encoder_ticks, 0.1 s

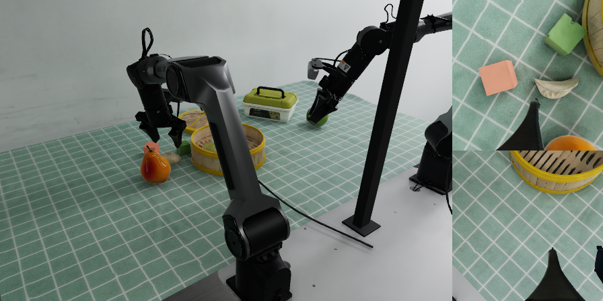R joints 45 75 -54 -1 44 2, 228 -73 162, 34 34 -88, 69 -72 -1, 37. L joints -1 122 -103 -18 64 65, 474 234 79, 17 -26 -95, -86 -52 -2, 65. Camera -335 594 511, 72 -50 -47, -57 -82 0
2559,2906,1431,2037,2552,2070,37,2040,3432,881,1845,2781,2787,65

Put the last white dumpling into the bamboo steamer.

2559,2906,1431,2037,2552,2070,37,2045,3437,876,1841,2787,2778,65
